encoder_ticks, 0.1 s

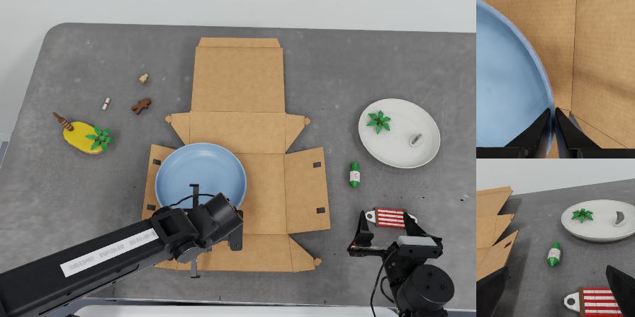R joints 3 2 1 -12 0 8, 238 -297 106, 97 3 -26, -1 -99 -14, 88. L joints -55 89 61 -47 -21 38, 230 77 77, 40 1 -92, -92 2 -40, 4. Camera -1 -2 848, 45 0 -89, 0 -100 0
2080,2068,2054,1913,2053,2139,88,1424,3064,2738,1513,1813,2483,4

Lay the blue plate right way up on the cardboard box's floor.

2080,2068,2054,1913,2053,2139,88,1398,3133,2772,1587,1823,2556,0
